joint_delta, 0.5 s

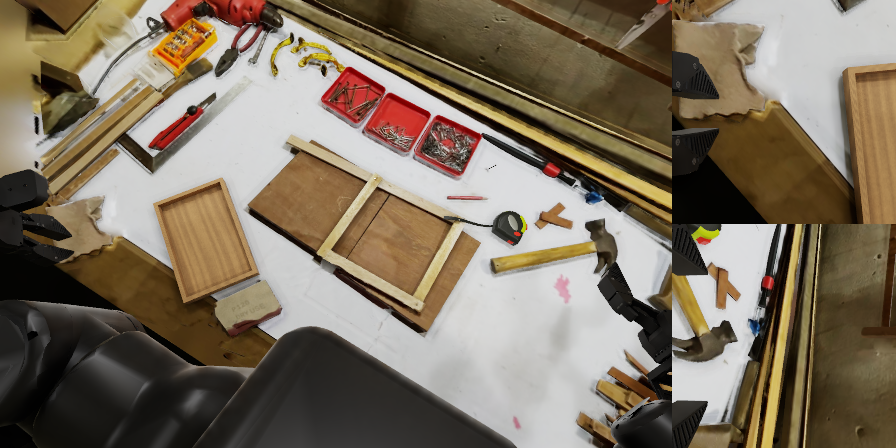R joints 5 -14 -22 -139 12 75 48, 477 -354 135, 78 19 -59, 23 -97 0, 108. L joints 85 22 72 -130 -3 21 -74, 20 559 82, 4 -2 -100, -68 -74 -1, 28. Camera 132 38 771, 24 14 -96, 50 -87 0

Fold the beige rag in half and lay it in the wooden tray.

L512506486511480491507501
